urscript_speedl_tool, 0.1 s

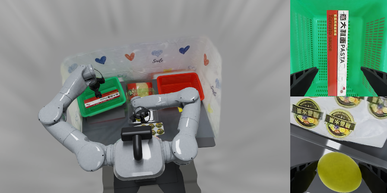R -63 1166 417, 0 100 1, -92 0 -40, 71. L -361 1036 573, 4 100 2, 39 1 -92, 78. Camera 1195, -2 89 46, 100 2 0

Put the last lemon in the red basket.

speedl(in_tool([-0.007, -0.002, -0.012, 0.00, -0.02, -0.01]), a=5) # right
rq_move(157) # right
speedl(in_tool([0.000, 0.000, 0.000, 0.00, 0.00, 0.00]), a=5) # left
rq_move(1) # left
